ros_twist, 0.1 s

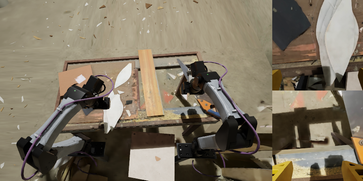R 302 -274 146, 29 -1 -96, 0 -100 1, 54. L 204 235 169, 29 0 -96, 0 -100 0, 89. Camera -133 11 922, 49 2 -87, 2 -100 -1

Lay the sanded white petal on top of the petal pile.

right_twist: {linear: {x: 0.000, y: 0.000, z: 0.000}, angular: {x: 0.00, y: 0.00, z: 0.00}}
right_gripper: {position: 0.054}
left_twist: {linear: {x: 0.000, y: 0.000, z: 0.000}, angular: {x: 0.00, y: 0.00, z: 0.00}}
left_gripper: {position: 0.090}
